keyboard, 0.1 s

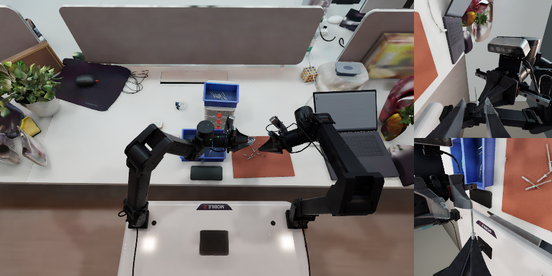R 211 761 381, -76 65 0, 65 76 -2, 2. L 171 764 417, 100 1 0, 1 -100 1, 22. Camera 937, 0 87 49, 100 0 0

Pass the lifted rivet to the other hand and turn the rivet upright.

R> x2 L> d8
